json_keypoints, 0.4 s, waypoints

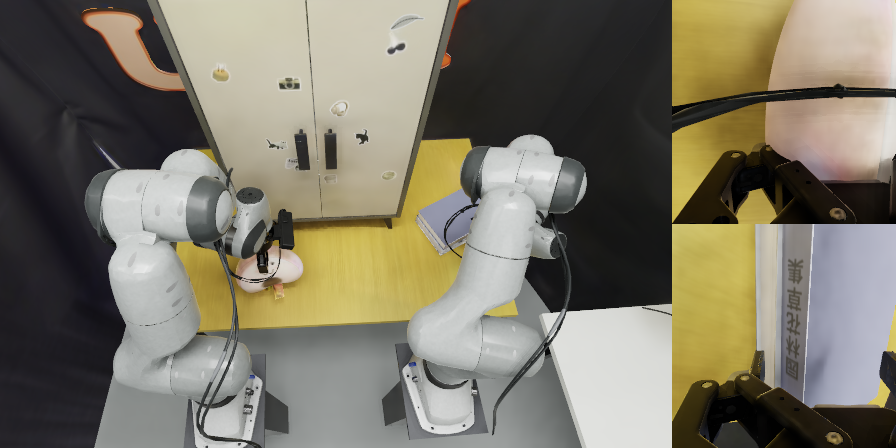R 463 -537 96, 58 27 -76, 69 33 65, 87. L 374 195 148, -10 5 -99, -99 -6 9, 65. Camera -154 -5 1313, 49 -3 -87, -7 -100 -1
{"right": {"points": [393.2, -570.0, 188.1, 426.3, -554.7, 61.8, 500.3, -519.6, 131.0]}, "left": {"points": [385.9, 188.8, 267.1, 332.5, 192.6, 151.8, 416.5, 197.4, 143.9]}}

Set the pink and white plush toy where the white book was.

{"right": {"points": [367.7, -579.5, 232.3, 400.4, -564.1, 105.9, 474.6, -528.9, 175.0]}, "left": {"points": [394.9, 252.8, 271.9, 362.6, 251.2, 154.2, 406.6, 259.1, 150.5]}}
